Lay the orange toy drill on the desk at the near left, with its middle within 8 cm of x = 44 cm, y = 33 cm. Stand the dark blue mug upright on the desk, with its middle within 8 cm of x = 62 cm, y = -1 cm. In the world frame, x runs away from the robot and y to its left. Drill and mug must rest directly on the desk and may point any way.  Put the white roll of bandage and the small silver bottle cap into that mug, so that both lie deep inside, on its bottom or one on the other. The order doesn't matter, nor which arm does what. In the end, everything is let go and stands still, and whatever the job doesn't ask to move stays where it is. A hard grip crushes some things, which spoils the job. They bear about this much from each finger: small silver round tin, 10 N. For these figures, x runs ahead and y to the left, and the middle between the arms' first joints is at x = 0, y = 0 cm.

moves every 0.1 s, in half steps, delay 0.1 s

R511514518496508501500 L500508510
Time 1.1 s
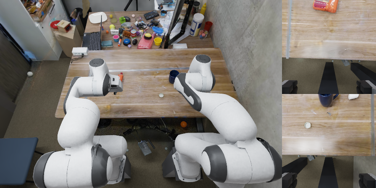C560 R574721379501600501600499502079e575635265 L448721374499600500600501504078e451635260

R519530538490518500500 L502516521500502500500
R534554574484530501500 L504538554500506500500
R541566592479536502500 L505554576500508500500
R547574603476542506476 L504574603500510500500
R550574608476546509476 L504582613500512500500
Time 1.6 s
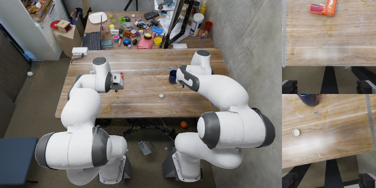C560 R582733393498599488597499477071e575630291 L449730386499600500600501499078e450631277

R549574612475544511489 L505584619500512500500
R550574610475544513510 L505584617500512500500
R548574609477544514500 L505582617500510500500
R548574609478546516500 L505582617500510500500
R548574609480546518500 L505582619500512500500
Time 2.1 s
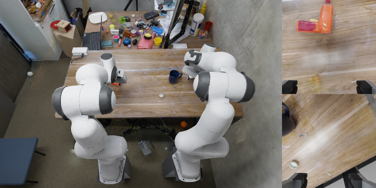C560 R594752418481594472581500442053e581639333 L450751412500600500599500489078e450632315

R549574612482544521500 L505582619500512500500
R549574612484544521500 L505582617500512500500
R549574612485544524500 L505584617498512500500
R546572607488542522500 L504574603498510500500
R543568600489540522500 L503562590498508500500
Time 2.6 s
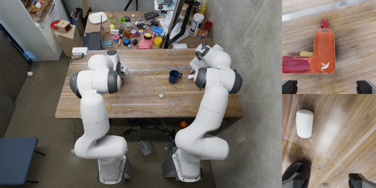C560 R607773445452583473549500413053e595669362 L452773442500600500598500478078e450651348

R531548580495530517500 L503536560
R523534560497522514500 L503522537500504500500
R510512531497510505500 L502508513
R502502513 L499502504
hold
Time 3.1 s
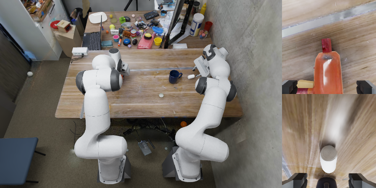C560 R615785463435574483525500403053e606701369 L452783456500600500596500474078e450664359

hold
hold
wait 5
R498512498 L500506500
R498524498 L500514500
R498542500 L500530500
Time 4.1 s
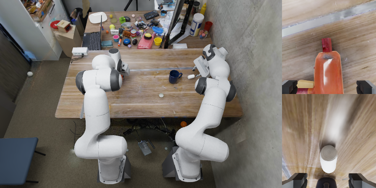C560 R614786462435574482526499403053e606702370 L452784456500600499596500473078e450665360

R498550502 L500540500
R498542502 L500544498
R498530502502502500500 L500542498
R499510504502502500471 L500528500
R502502502502500500471 L500520502
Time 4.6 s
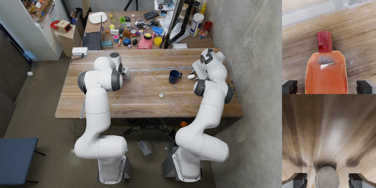C560 R614796462435574482525499403053e606708370 L452793455500600499596500474078e450670363

R500500502500500500485 L500506502500500500468
L498502502500500500468
L498500500500500500484
L500500500500500500494
R500500502502500500507 L500500500500500500494
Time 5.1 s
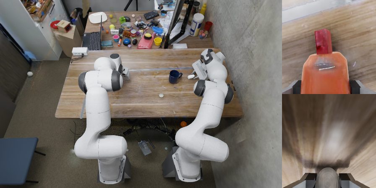C560 R614796462435574483525499403027e606709370 L452796455500600499596500474054e449671364

L500500500500500500493
R500482500 L500486500
R498464500500500498500 L500472498
R490428498502498492500 L494454476
R481410494503498484500 L491450453
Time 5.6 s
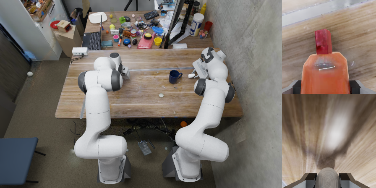C560 R614793462435574483525500403027e606706370 L452794456500600500596500474054e449670363

R463390489507496475500 L480464415
R454382483509494467500 L475476391
R443394479512492458500 L469490366
R435410477516492452500 L469494359
R420448472519490443500 L468498361
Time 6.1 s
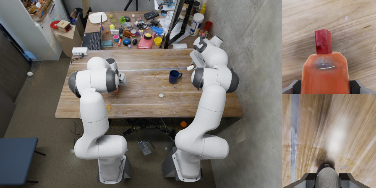C560 R603762461460591487531500405027e590668362 L446786430500600499596500474054e447653350

R414468469523488437500 L469500366
R404488469528486430500 L475510391
R404494469530486429500 L479522412
R410496470532488433500 L489536453
R420496472531488437500 L492540478
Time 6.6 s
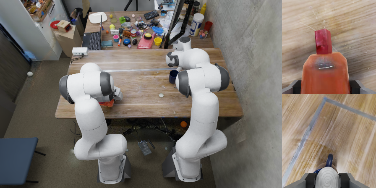C560 R580755456514599506542500409027e567649348 L440789403500600499596499474054e444644339

R447494481526490452500 L498532498
R460494486521494467500 L498520502
R489496496509498485500 L498504502
hold
R506500499
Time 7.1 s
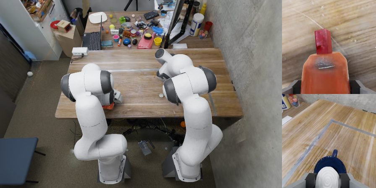C560 R565754451548584527549500413027e551647340 L439795400501600499596499474054e443648344

hold
hold
hold
hold
hold
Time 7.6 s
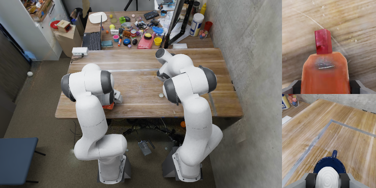C560 R565754451548584526549500413027e552647340 L439795400500600499596500474054e444648344

hold
R509512504 L500498500500500500525
R519526508 L500498500500500500525
R522554512 L498486500500500500518
R516572513 L498476498
R504574509 L500442498
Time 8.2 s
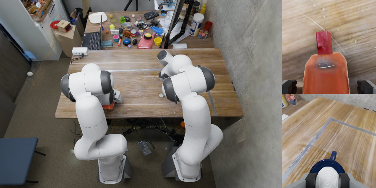C560 R569761452547584526549499413027e551650344 L439794400500600500596500474078e444646342

R499564506 L500418498
R499540506 L501402496
R499526506 L501406494
R499510504500500500514 L501434496
R500504502500500500509 L502458498
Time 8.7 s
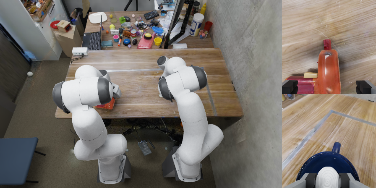C560 R570773453547584526549499413029e547657350 L439772400500600500596500474077e446636325

R500502502502500500505 L500488498
Re490504500
hold
hold
hold
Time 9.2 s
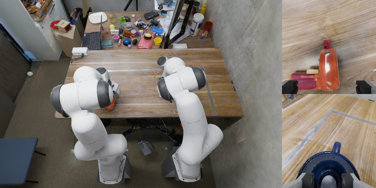C560 R569773453547584527549500413035e547657350 L439769400500600500596500474077e447634321

R500490500
R500480502
R503464496495498507500
R506460489489494516500
R512472480477486534500
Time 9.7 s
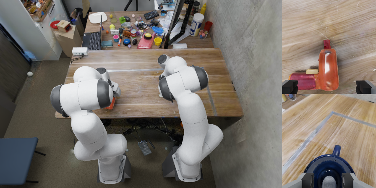C560 R570768453544586526551500414035e550655349 L439769400500600500596500474077e447634321

R517488475469480545500
R518506473466480550505
R513514476466480546505
R501512484475486534505
R501504494484492521500
